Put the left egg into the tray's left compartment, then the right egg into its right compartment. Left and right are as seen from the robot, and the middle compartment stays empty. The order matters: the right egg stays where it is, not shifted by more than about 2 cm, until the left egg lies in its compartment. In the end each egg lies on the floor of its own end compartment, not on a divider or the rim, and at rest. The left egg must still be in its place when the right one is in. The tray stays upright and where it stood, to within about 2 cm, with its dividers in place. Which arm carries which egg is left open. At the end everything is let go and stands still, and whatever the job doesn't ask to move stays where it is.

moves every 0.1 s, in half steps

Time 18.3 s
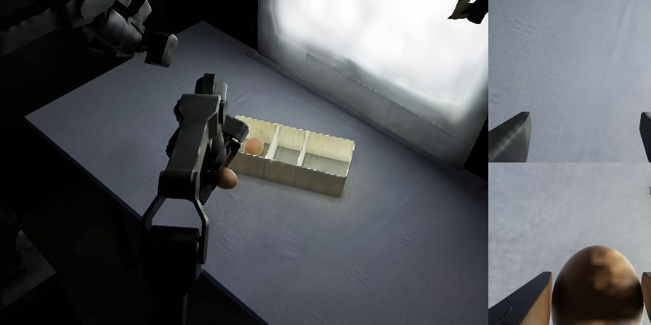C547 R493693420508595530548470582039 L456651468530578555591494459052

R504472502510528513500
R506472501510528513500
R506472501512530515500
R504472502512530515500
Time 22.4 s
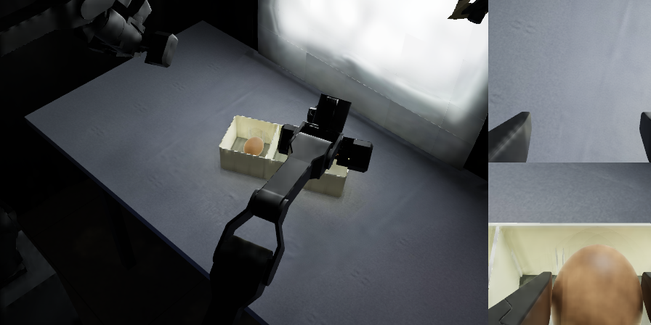C547 R552692443524563574595501468039 L456651468530578555591494459052

R500526502
R502524500498500500500
R498522500
R500514500498500500514
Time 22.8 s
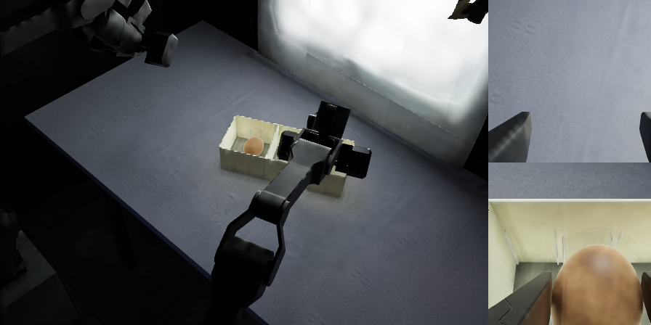C547 R552697443523564573595501469039 L456651468530578555591494459052

R500506502500500500514
R500498500500500500509
R500496498
R500486498
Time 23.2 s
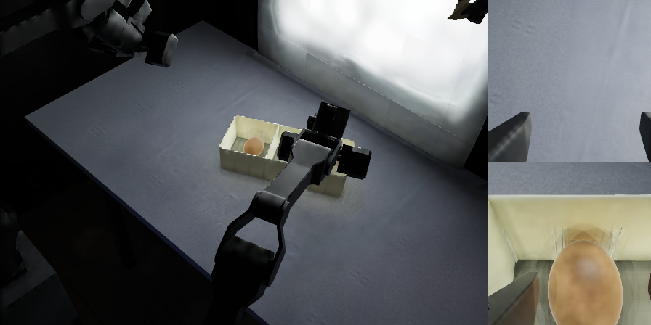C547 R552697443523565573595501468052 L456651468530578555591494459052

R500476500
R500470498502500500500
R498472496
R499472494
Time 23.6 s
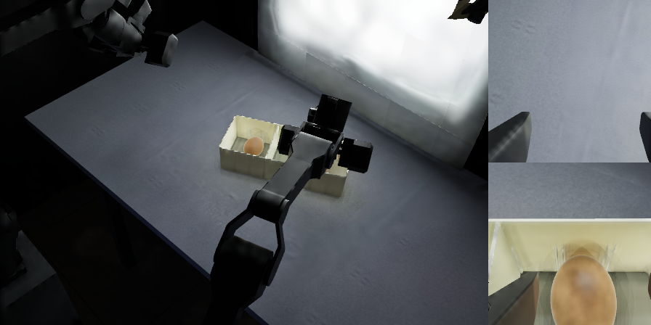C547 R552692442523564573595501468052 L456651468530578555591494459052

R499474492
R497474492
R497472490
R497472490
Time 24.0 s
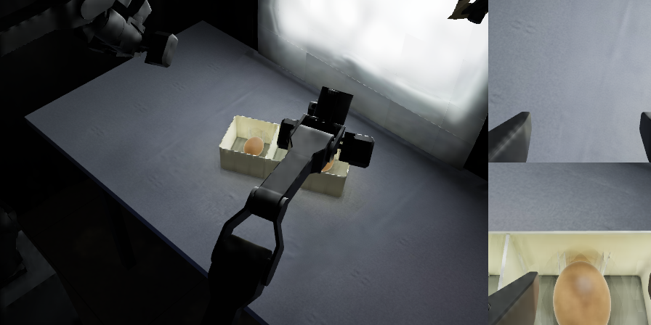C547 R551686441524564573595501468052 L456651468530578555591494459052

R495472493
R498484496
R500492498
hold
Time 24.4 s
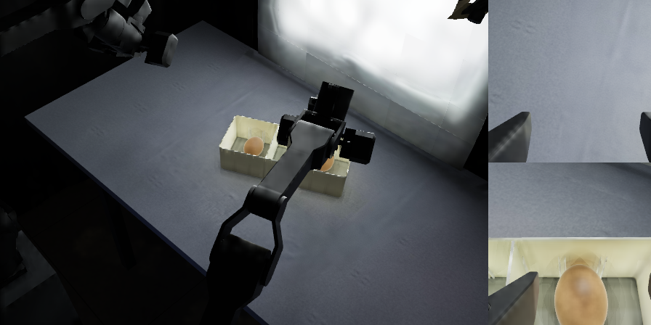C547 R551684440524564573595501468052 L456651468530578555591494459052

hold
hold
hold
hold
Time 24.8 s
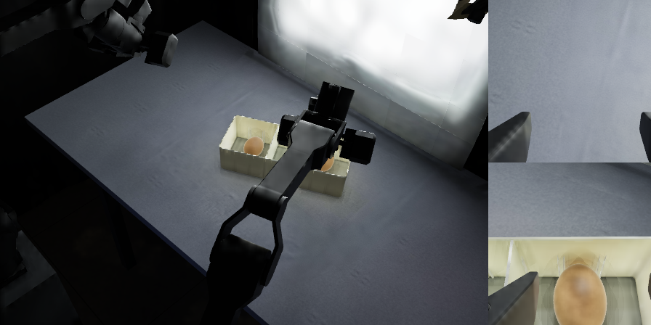C547 R551684440524564573595501468052 L456651468530578555591494459052

hold
hold
hold
hold
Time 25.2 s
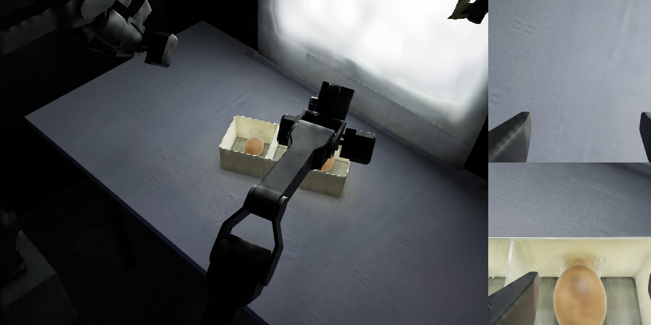C547 R551683440524564573595501468052 L456651468530578555591494459052

hold
hold
hold
hold
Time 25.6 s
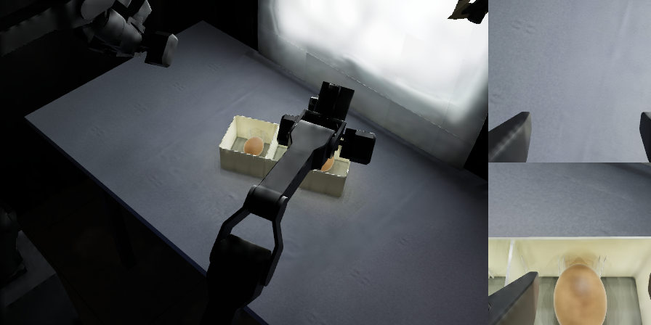C547 R551684440524564573595501468052 L456651468530578555591494459052

hold
hold
hold
hold
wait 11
done
